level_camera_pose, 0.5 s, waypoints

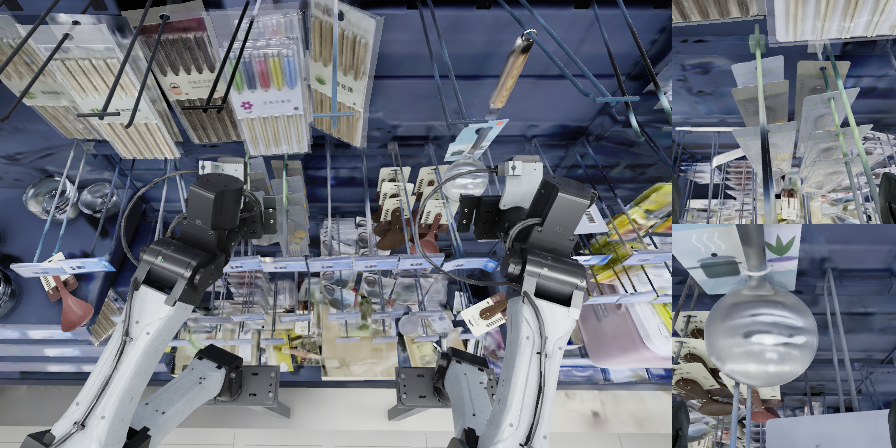R 268 568 373, 0 54 84, 100 -1 1, 98. L -177 583 379, -1 58 81, 100 1 0, 98. Camera 1707, -1 87 49, 100 1 0
R567642343500554584600499501098 L456646345499558581600501500098

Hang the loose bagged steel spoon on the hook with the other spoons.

R574642341509556582598511481093 L466643341528557578596480481098
